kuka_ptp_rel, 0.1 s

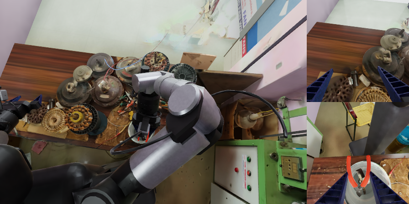R joints 71 -134 -48 -109 -136 73 127, 144 -294 192, -65 26 -71, 36 93 0, 48. L joints -7 8 6 -137 14 82 91, 437 217 206, 79 -12 -60, -14 -99 2, 103. Camera 98 -331 949, 25 -5 -97, -20 -98 0

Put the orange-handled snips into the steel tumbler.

R: PTP_REL {A1 3.47, A2 -4.85, A3 -0.74, A4 4.78, A5 -1.52, A6 0.24, A7 -1.22}
R: GRIP(4.8)
